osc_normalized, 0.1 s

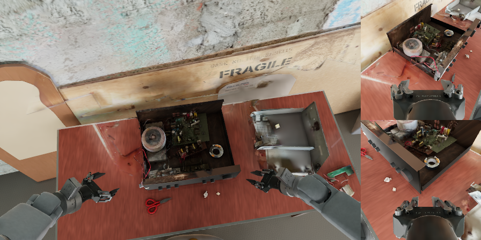R 356 -231 104, 37 50 -78, 81 -59 0, 33. L 325 312 233, 45 -45 -77, -71 -71 0, 80. Camera 71 43 1331, 41 1 -91, -3 -100 -2

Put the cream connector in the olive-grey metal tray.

[-0.052, 0.063, -0.035, -0.011, 0.007, 0.044, 0.34, 0.000, 0.000, 0.000, 0.000, 0.000, 0.000, -0.59]
